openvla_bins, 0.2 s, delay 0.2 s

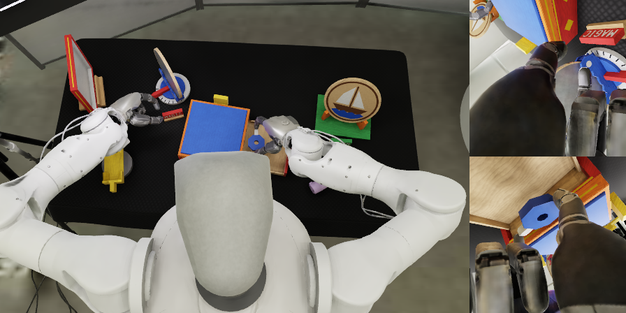R 78 -48 1219, -36 29 89, -1 95 -31, 67, tips -52 -59 201, -49 -140 202, -22 -79 98, -2 -81 91, 17 -86 81. L -233 -131 1213, 62 18 76, -36 -80 48, 33, tips -44 76 196, -43 117 196, -24 80 97, -4 80 92, 15 86 82. Camera 1218, 0 -31 -95

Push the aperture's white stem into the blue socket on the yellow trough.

109 122 109 117 105 129 64 128 128 128 128 128 128 128 128 128 128 128 128 128 128 128 130 136 115 97 165 94 129 127 126 128 127 131 129 128 128 128 128 128 128 128 128 128
